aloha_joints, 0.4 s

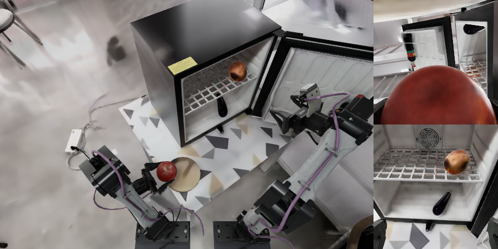R joints -45 89 100 -77 -71 -64, 321 -254 402, 77 56 -30, 59 -81 -1, 90. L joints 47 120 39 -75 75 -14, 214 141 98, 54 -84 -10, 84 52 15, 79. Camera -94 37 962, 53 2 -85, 0 -100 -2
[0.817, 2.097, 0.676, -1.313, 1.304, -0.247, 0.88, -0.793, 1.555, 1.748, -1.339, -1.233, -1.112, 1.00]

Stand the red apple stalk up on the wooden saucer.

[0.734, 2.212, 0.729, -1.294, 1.300, -0.264, 0.80, -0.707, 1.455, 1.516, -0.671, -0.971, -0.671, 1.00]
